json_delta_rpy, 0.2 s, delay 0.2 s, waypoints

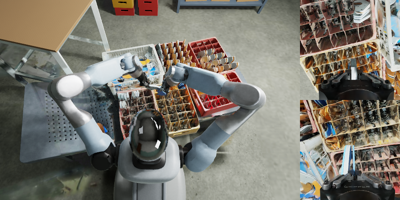R 459 -66 339, 18 30 -94, -98 3 -18, 4. L 478 12 361, 8 -38 -92, 100 -1 9, 12. Camera -145 -10 1373, 46 1 -89, 2 -100 -1

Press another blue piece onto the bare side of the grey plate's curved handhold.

{"right": {"position": {"x": 9.1, "y": -0.5, "z": 1.7}, "rotation": {"roll": 0.0, "pitch": -0.2, "yaw": 0.0}, "grip": 0.00}, "left": {"position": {"x": -0.5, "y": -0.2, "z": -0.2}, "rotation": {"roll": 0.1, "pitch": 0.0, "yaw": -0.1}, "grip": 0.00}}
